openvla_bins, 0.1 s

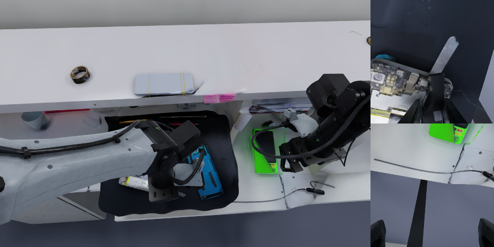R 289 100 507, -3 57 82, 96 -21 17, 82. L -54 177 538, 0 58 81, 15 80 -58, 20. Camera 570, 3 -56 -83

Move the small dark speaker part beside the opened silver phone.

128 128 128 128 128 128 211 128 128 128 128 128 128 38
